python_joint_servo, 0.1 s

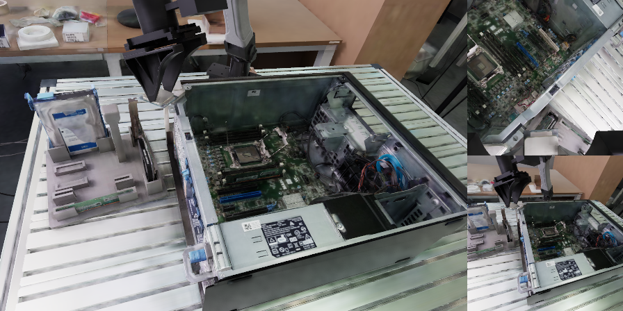R joints -12 117 123 -86 -28 -93, 423 -47 215, 25 43 -87, 97 -16 20, 40. Camera 799 167 512, -68 -12 -72, -29 95 12
arm.servo_j([-0.206, 2.046, 2.147, -1.492, -0.488, -1.618])
arm.gripper.move(0.040)

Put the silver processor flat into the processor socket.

arm.servo_j([-0.071, 1.881, 1.939, -1.511, -0.547, -1.834])
arm.gripper.move(0.029)
